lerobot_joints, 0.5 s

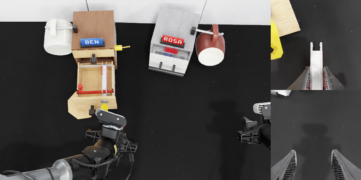R joints -19 49 -41 19 50 -32, 236 -322 187, 65 7 -76, 11 -99 0, 44. L joints -63 94 -48 54 33 -87, 250 36 52, 55 -17 -81, -30 -95 0, 16. Camera 22 -14 884, 40 -1 -92, -2 -100 0
{"right_j1.pos": -18.9, "right_j2.pos": 48.8, "right_j3.pos": -40.8, "right_j4.pos": 19.1, "right_j5.pos": 49.8, "right_j6.pos": -31.8, "right_grip.pos": 44, "left_j1.pos": -62.8, "left_j2.pos": 94.3, "left_j3.pos": -47.9, "left_j4.pos": 53.9, "left_j5.pos": 32.8, "left_j6.pos": -87.0, "left_grip.pos": 16}

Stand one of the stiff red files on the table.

{"right_j1.pos": -18.9, "right_j2.pos": 48.8, "right_j3.pos": -40.8, "right_j4.pos": 19.1, "right_j5.pos": 49.8, "right_j6.pos": -31.8, "right_grip.pos": 44, "left_j1.pos": -62.8, "left_j2.pos": 94.1, "left_j3.pos": -47.2, "left_j4.pos": 54.6, "left_j5.pos": 32.4, "left_j6.pos": -87.9, "left_grip.pos": 34}
